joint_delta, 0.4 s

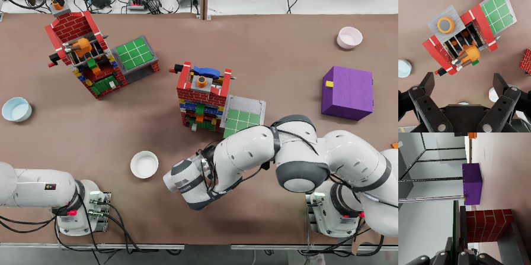R joints 67 59 23 -86 -57 54 -107, 236 -136 116, 56 -83 -2, -1 2 -100, 9. L joints -1 -1 -2 -90 -2 89 0, 546 501 492, 0 -4 -100, -5 -100 4, 88. Camera -68 31 1063, 32 0 -95, 1 -100 0

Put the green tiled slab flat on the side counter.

R495492498487494506500491 L500500500500500500500501
